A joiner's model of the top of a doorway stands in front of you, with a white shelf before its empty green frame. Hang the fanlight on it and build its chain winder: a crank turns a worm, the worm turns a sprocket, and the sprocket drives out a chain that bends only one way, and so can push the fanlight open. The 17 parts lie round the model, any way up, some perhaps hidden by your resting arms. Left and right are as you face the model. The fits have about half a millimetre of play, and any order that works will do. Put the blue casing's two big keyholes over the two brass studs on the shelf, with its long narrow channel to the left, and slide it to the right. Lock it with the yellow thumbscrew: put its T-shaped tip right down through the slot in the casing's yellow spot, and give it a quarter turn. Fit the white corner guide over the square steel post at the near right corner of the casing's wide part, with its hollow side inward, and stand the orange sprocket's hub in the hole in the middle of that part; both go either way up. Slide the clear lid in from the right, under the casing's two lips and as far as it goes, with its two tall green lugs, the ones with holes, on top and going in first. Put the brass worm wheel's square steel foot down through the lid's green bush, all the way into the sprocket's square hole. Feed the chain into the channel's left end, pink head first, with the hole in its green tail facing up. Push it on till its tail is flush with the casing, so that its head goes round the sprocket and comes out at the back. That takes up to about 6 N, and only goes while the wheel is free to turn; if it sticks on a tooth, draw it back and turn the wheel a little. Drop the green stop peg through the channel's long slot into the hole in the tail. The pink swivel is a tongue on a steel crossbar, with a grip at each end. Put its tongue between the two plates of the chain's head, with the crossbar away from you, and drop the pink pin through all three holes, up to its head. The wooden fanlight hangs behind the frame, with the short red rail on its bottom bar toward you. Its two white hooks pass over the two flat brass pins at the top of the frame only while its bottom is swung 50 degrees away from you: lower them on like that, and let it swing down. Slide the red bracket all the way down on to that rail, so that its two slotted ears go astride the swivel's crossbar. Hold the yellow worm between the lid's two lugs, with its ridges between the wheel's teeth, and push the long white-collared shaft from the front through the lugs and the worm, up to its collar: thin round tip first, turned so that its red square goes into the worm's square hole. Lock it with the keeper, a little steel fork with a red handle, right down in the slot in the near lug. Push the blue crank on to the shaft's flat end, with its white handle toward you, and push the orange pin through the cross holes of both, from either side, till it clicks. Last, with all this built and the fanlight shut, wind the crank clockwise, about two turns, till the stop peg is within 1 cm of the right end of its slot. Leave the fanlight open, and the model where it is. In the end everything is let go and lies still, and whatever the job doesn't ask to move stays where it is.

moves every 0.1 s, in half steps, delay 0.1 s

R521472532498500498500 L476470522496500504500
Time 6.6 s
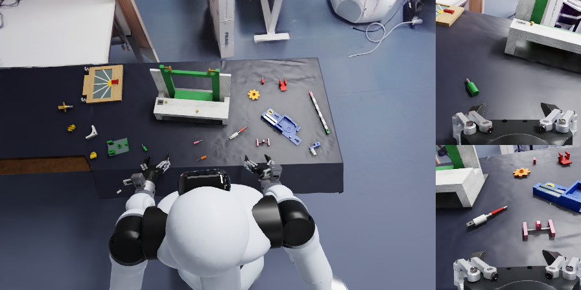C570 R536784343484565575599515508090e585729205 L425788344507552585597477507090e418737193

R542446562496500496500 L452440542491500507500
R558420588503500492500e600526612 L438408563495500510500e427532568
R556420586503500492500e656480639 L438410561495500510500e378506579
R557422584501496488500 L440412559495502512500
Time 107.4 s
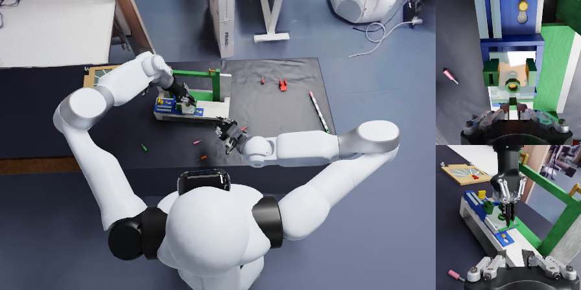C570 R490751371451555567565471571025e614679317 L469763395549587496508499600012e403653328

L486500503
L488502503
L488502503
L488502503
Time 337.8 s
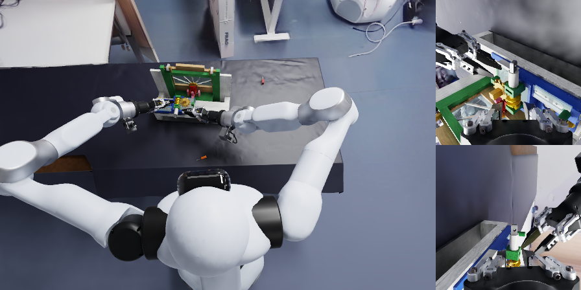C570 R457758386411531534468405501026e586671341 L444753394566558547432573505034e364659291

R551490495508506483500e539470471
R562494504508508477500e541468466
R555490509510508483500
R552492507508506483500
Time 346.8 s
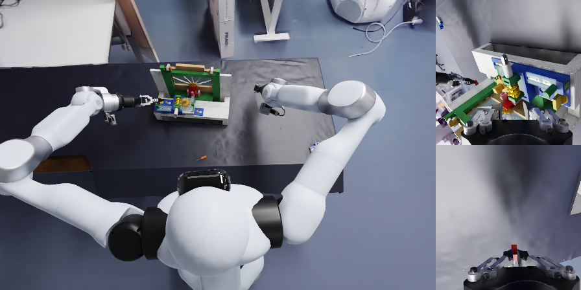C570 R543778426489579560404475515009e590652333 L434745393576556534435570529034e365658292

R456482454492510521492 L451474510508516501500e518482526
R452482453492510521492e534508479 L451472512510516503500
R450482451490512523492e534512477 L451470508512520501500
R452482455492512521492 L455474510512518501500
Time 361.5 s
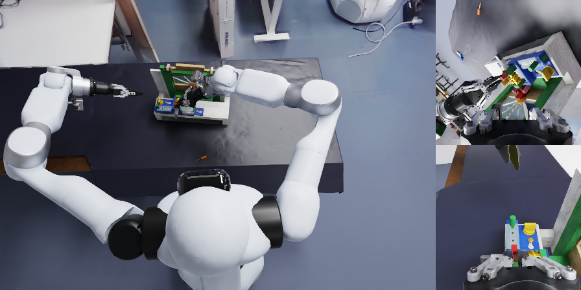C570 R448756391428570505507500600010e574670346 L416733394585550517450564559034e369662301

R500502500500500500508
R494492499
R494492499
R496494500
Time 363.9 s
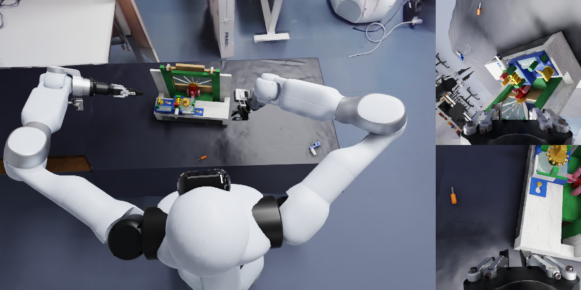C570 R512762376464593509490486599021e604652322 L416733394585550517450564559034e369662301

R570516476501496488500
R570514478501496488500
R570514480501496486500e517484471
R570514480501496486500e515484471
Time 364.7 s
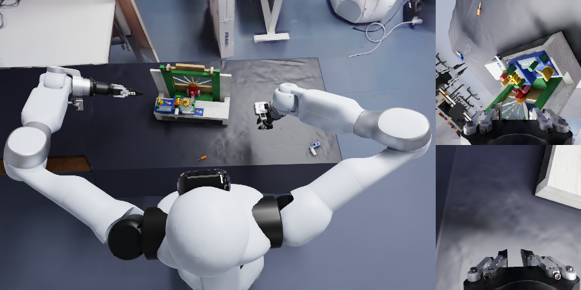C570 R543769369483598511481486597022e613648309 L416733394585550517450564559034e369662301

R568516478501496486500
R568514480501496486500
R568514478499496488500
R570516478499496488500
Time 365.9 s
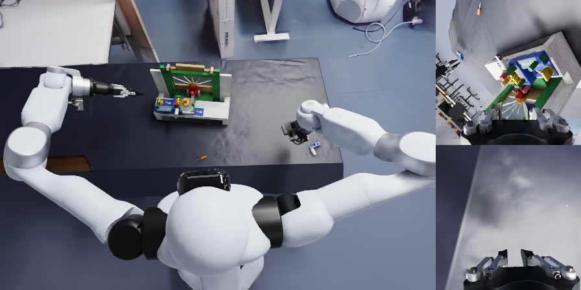C570 R585776358512599512468492594022e621649293 L416733394585550517450564559034e369662301

R562516478497494486500
R539510486499498492500e512512483
R533506489499498492500e512516483
R531508491499498492500
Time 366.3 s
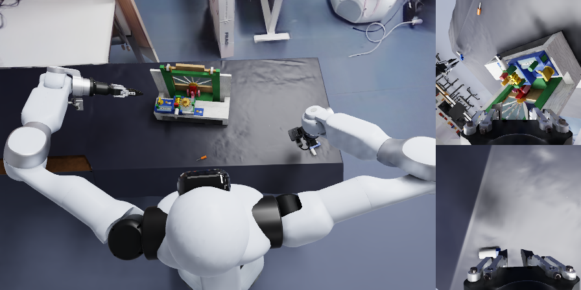C570 R597779355521597512463496593022e622649290 L416733394585550517450564559034e369662301

R531508491499498492500
R527508490501498492500
R523504494501498494500e507512489
R517504494e509516487
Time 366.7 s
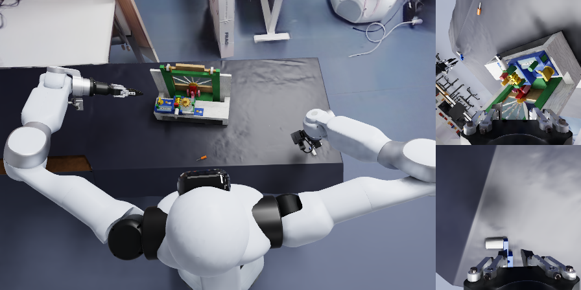C570 R602780354526596513462498592022e623650289 L416733394585550517450564559034e369662301

R513504495500500498500
R516504495500500496500
R516504495498498496500
R514504495498498496500e509518489
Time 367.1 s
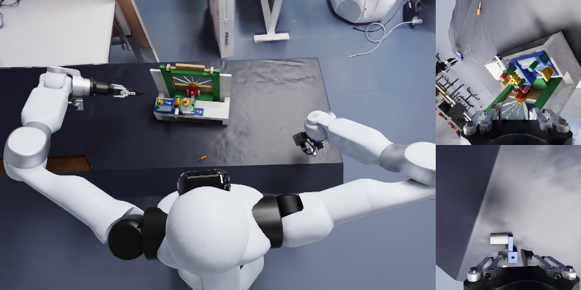C570 R605780353527595513461499592022e624651288 L416733394585550517450564559034e369662301

R510502499e509520489
hold
hold
hold
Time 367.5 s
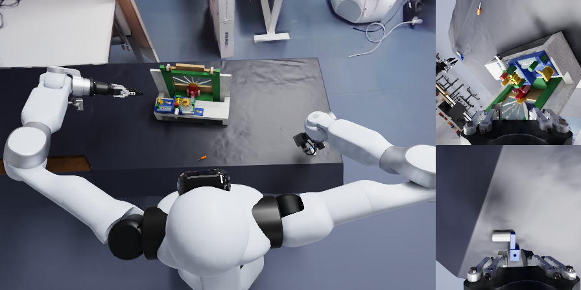C570 R606781352529595513460500592022e625654287 L416733394585550517450564559034e369662301

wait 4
R506518503
R510532503498502500500
R510534501
R508520505498504500500
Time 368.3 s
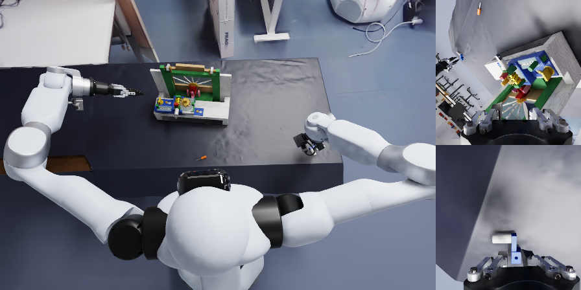C570 R607785353529595512461501592022e625655289 L416733394585550517450564559034e369662301

R506516503
R506514505e501512506
R504516502e501512506
R504514502
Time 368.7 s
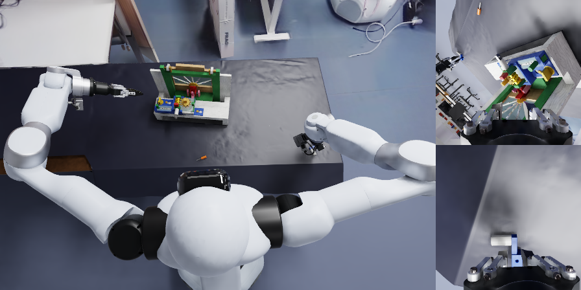C570 R609788353529595510462501593022e625657291 L416733394585550517450564559034e369662301

R504508500
R502508502
R502512502
R504512500
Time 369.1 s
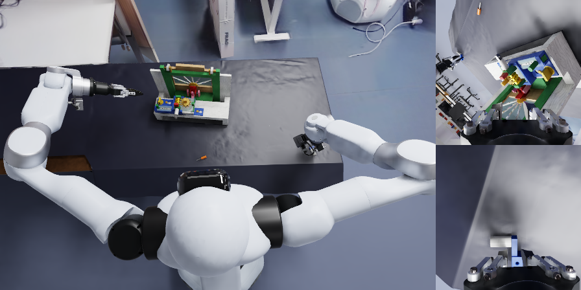C570 R609791353529595510462501593022e625658292 L416733394585550517450564559034e369662301

R502504502
hold
hold
hold
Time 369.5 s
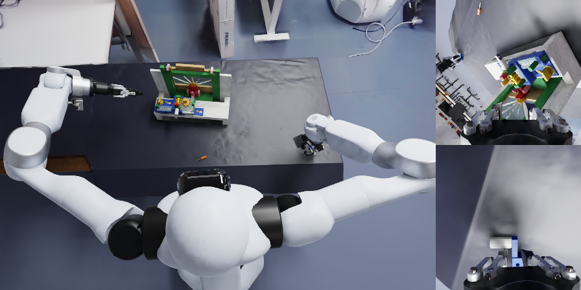C570 R610792353529595510462501593022e625658293 L416733394585550517450564559034e369662301

hold
R500500500500500500478
R500500500500500500478
R500500500500500500487
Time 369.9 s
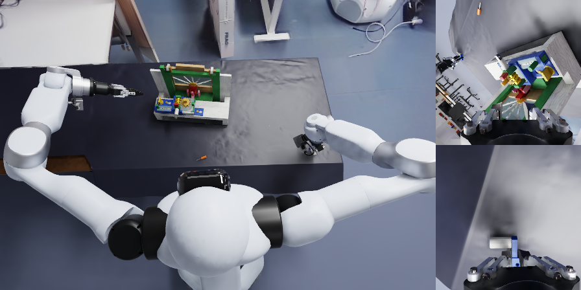C570 R609792354529595510462501593011e625658293 L416733394585550517450564559034e369662301

R500500500500500500493
R500500500500500500493
R500500500500500500493
R500484500
R500468500
R496454502
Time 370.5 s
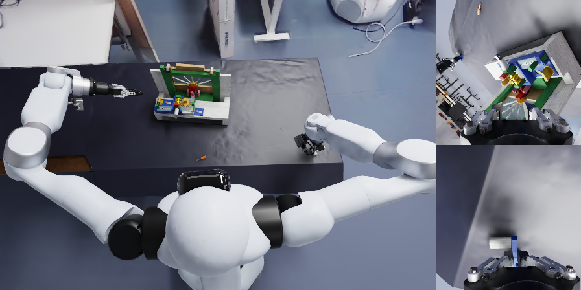C570 R610789354530595510463502593008e625658291 L416733394585550517450564559034e369662301

R496446500
R496466500
R496490500
R496502496
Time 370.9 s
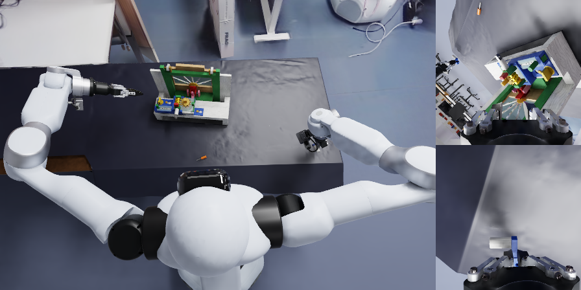C570 R610782354529595511463501593008e626656286 L416733394585550517450564559034e369662301

hold
hold
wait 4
R470496501499502508493 L504504482504490498500
R439492504501504516493 L505510466506482497500
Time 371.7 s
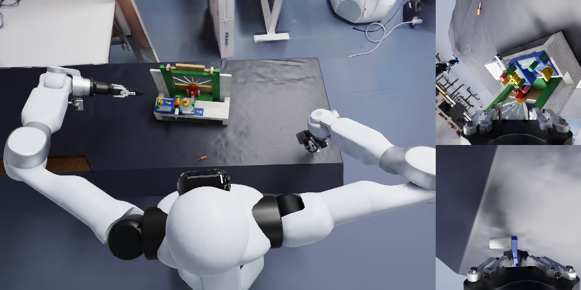C570 R607782353527596510463501593009e626656286 L415734394583551521447562558034e367662297

R427488509502506520493 L514508453507480493500
R455492506501504512493 L519502468505490494500
R455492506501504512493 L520502462507490495500
R439492504501504516493 L514508457508484497500
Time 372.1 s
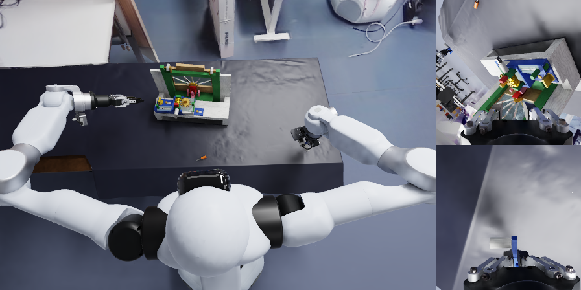C570 R597780354517598510466497594009e626658286 L416736387582548532443562554034e360664283

R429488509503504516493 L515512441509480493500
R455492506501504510493 L520504462507490495500
R455492506499502510493 L520504462505490494500
R439490506499504514493 L514508459508484497500
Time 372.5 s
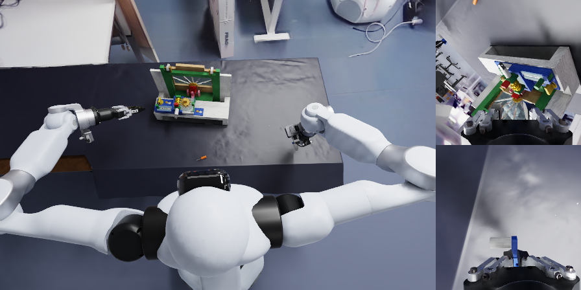C570 R583779355506599509470494595009e626658288 L418738379578543545438560550034e355670263

R431488512501504514493 L515514443509480495500
R457492506501502508493e499506510 L518506461505490494500
R457492504501502508493e499508510 L517502467507490495500
R439492506499504514493 L511504467510482497500
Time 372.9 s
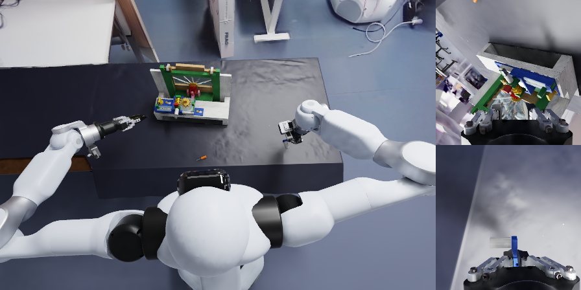C570 R573777356499600509472491596009e625658291 L419741371574539555434560546034e354677248

R427488507499504514493 L514508455509480493500
R457492508501502508493 L517500471507490495500
R457494506501502508493 L511500487
R439492504499504512493 L504498498
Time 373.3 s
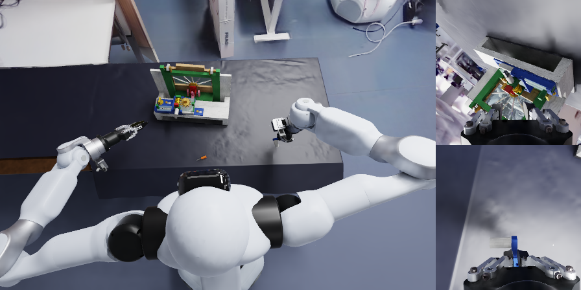C570 R561775357490599509476489596009e623657296 L421742365569534564431560542034e356685235

R427488507499502514493
R455492506499500508493
R457494506499502508493
R439492506499504512493
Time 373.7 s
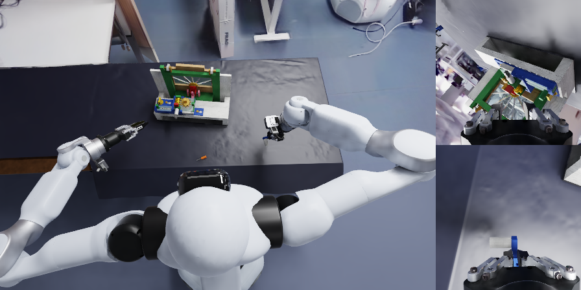C570 R550773358483598508478488597009e621656300 L421742365569534564431560542034e356685235

R431488510499504514493
R457492506499502508493
R459494508499502506493
R441492509499504510493
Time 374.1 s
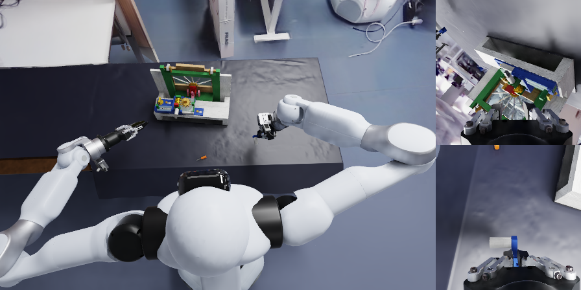C570 R538772359475596508481487597009e619656304 L421742365569534564431560542034e356685235

R429488509499504514493e485508529
R457494506499502508493
R457494508499502508492
R441492509499504512492
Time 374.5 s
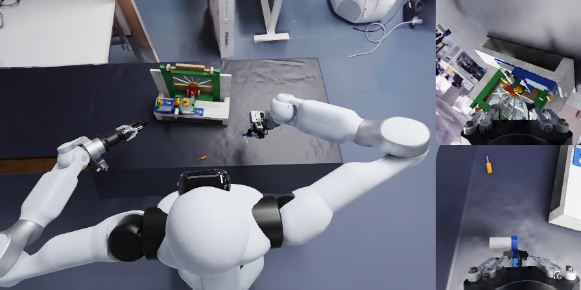C570 R526770360467594507484487598009e616657309 L421742365569534564431560542034e356685235

R431490510499504514492
R457494506499502508492
R455492506499502508492
R439490508497504512492
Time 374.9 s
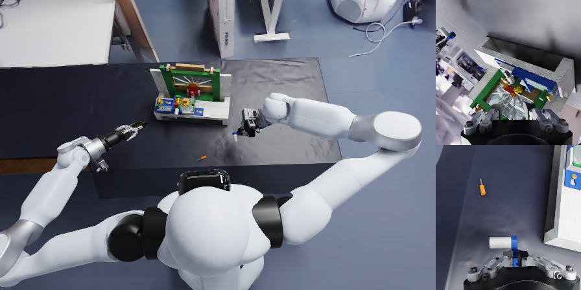C570 R514768361459591507488487598009e613658315 L421742365569534564431560542034e356685235

R429490509499502514492
R457494508499502508492
R455494506497502508492e478496524
R439490510497504512492e473500532
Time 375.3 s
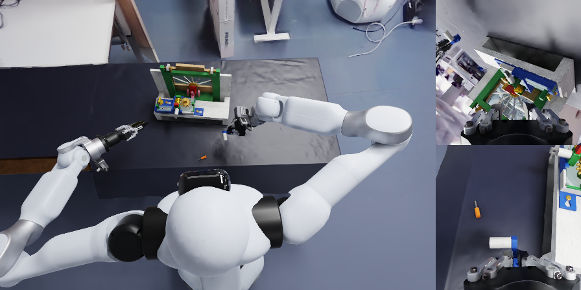C570 R503766361453588506490488599009e610659319 L421742365569534564431560542034e356685235

R429490509499502514492
R457496506499502508492
R457494506497502508492
R441490509497504512492
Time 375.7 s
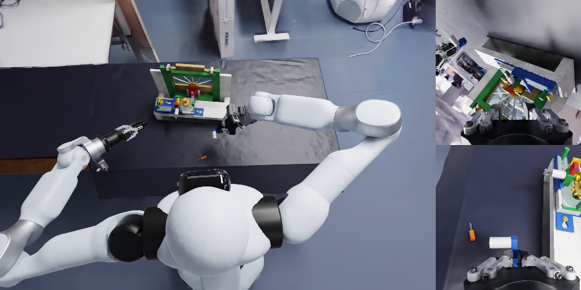C570 R492765362446584506493489599009e605660324 L421742365569534564431560542034e356685235

R427488509499502514492
R455494506499502510492
R455494508497502510492
R439492508495504514492
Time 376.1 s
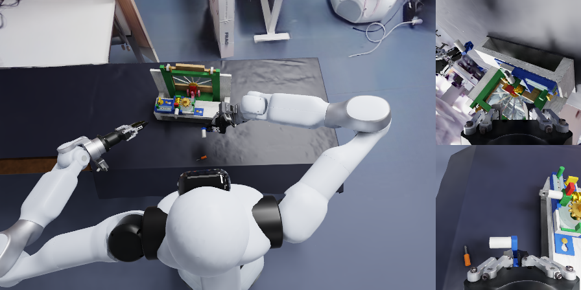C570 R479762363439579505496491599009e600663330 L421742365569534564431560542034e356685235

R425488509497504516492
R455494506497502508492
R455494506497502510492
R439490510497504514492e480536520
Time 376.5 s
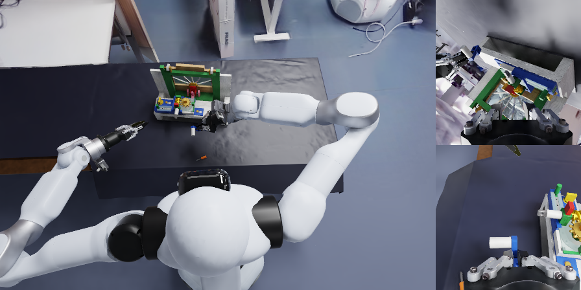C570 R468761364433574504498493600009e596667334 L421742365569534564431560542034e356685235

R427492507495502516492e474546524
R453494508497502512492
R457494510497502512492
R451492510495504514492
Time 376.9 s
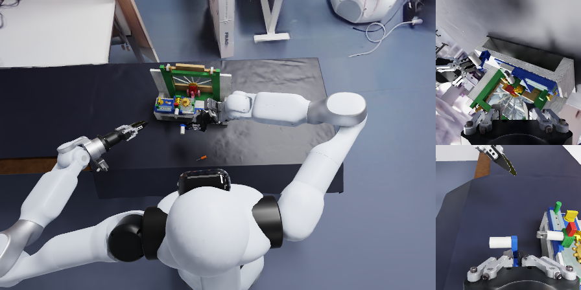C570 R456759365425566503500496600009e591674338 L421742365569534564431559542034e356685235

R449492507495502514492
R461496506497502510492
R467496507497502508492
R480498504
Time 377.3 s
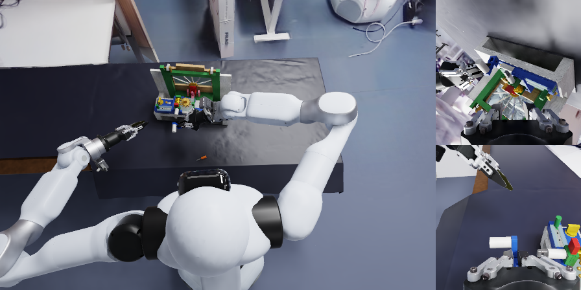C570 R448757366420561502502498600009e588677340 L421742365569534564431559542034e356685235

R491502511
R495504516
R492502517500502502492e496516504
R492502517e496518502
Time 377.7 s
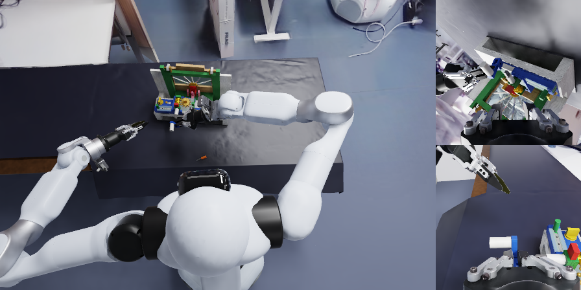C570 R445757368419559502502499600009e586679341 L421742365569534564431559542034e356685235

R495504516
R496504518
R497504514500500502492
R497502510
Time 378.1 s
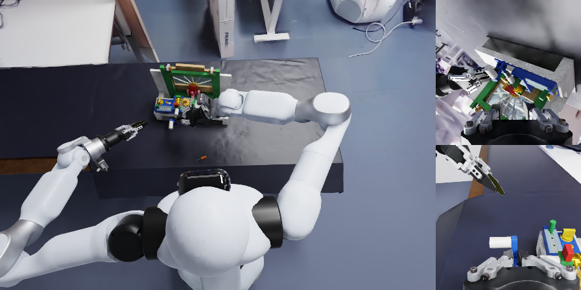C570 R445758371419558503503499600009e585681341 L421742365569534564431559542034e356685235

R498502504
hold
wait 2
R500502504500502498492
R499502506501504494492
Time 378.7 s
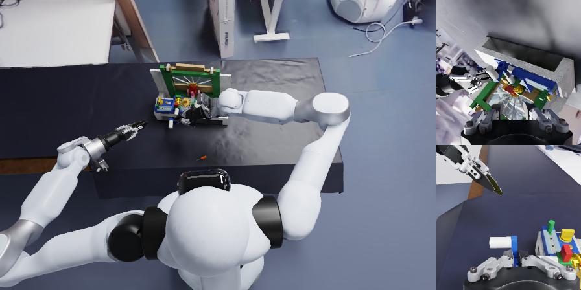C570 R444758371419558503503500600009e585681342 L421742365569534564431559542034e356685235

R500500504501506494492
R498496502501506494492
R500500500
R498496502
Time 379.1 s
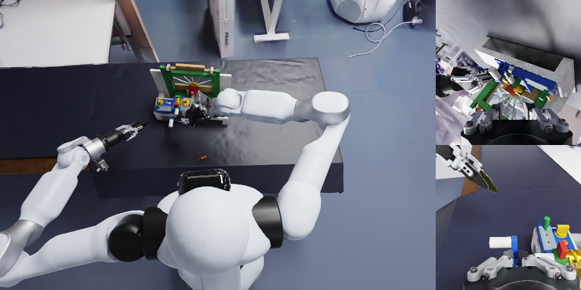C570 R445759373421561506507499600009e584680342 L421742365569534564431559542034e356685235

R500500504
R499500506
R499500506
R499500506
